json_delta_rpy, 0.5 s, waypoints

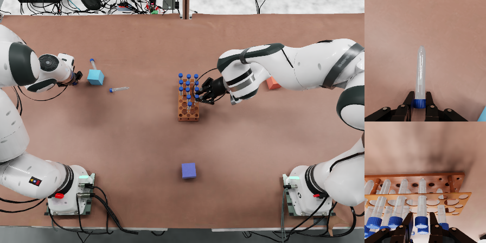R 384 -50 102, 1 68 -74, -100 1 0, 29. L 516 613 18, 31 21 -93, 54 -84 0, 21. Camera -91 18 1045, 35 1 -94, 0 -100 -1

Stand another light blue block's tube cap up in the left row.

{"right": {"position": {"x": -1.6, "y": -2.1, "z": 2.5}, "rotation": {"roll": 0.1, "pitch": -0.1, "yaw": 0.0}}, "left": {"position": {"x": -1.4, "y": -0.4, "z": -0.7}, "rotation": {"roll": -0.1, "pitch": 0.1, "yaw": 0.0}, "grip": 0.00}}
